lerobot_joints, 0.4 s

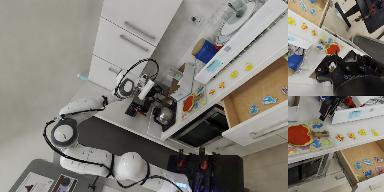R joints 12 -10 -11 -135 10 127 -53, 484 39 287, 3 19 -98, -72 68 11, 57. Camera -26 -774 567, 49 86 -16, 31 -34 -89
{"j1.pos": 11.8, "j2.pos": -10.3, "j3.pos": -11.3, "j4.pos": -135.1, "j5.pos": 10.4, "j6.pos": 127.1, "j7.pos": -53.1, "grip.pos": 65}

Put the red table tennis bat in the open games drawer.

{"j1.pos": 12.0, "j2.pos": 2.5, "j3.pos": -13.2, "j4.pos": -129.1, "j5.pos": 16.1, "j6.pos": 131.5, "j7.pos": -73.8, "grip.pos": 66}
